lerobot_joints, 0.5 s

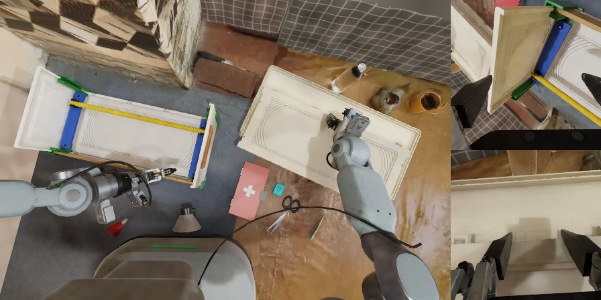R joints -38 26 -25 65 96 -17 17, 513 -623 166, 52 -25 -81, -43 -90 0, 59. L joints -38 -47 114 -127 22 13 13, 305 12 311, 19 -56 -81, -12 80 -59, 101. Camera 303 -199 1137, 9 2 -100, 0 -100 -2
{"right_j1.pos": -38.0, "right_j2.pos": 25.5, "right_j3.pos": -25.0, "right_j4.pos": 65.1, "right_j5.pos": 96.2, "right_j6.pos": -16.9, "right_j7.pos": 17.3, "right_grip.pos": 59, "left_j1.pos": -38.5, "left_j2.pos": -46.9, "left_j3.pos": 114.4, "left_j4.pos": -127.1, "left_j5.pos": 22.1, "left_j6.pos": 13.1, "left_j7.pos": 13.4, "left_grip.pos": 100}

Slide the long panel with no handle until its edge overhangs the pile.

{"right_j1.pos": -38.2, "right_j2.pos": 21.3, "right_j3.pos": -24.4, "right_j4.pos": 72.1, "right_j5.pos": 96.5, "right_j6.pos": -15.2, "right_j7.pos": 21.8, "right_grip.pos": 49, "left_j1.pos": -38.5, "left_j2.pos": -46.9, "left_j3.pos": 114.4, "left_j4.pos": -127.1, "left_j5.pos": 22.1, "left_j6.pos": 13.1, "left_j7.pos": 13.4, "left_grip.pos": 100}
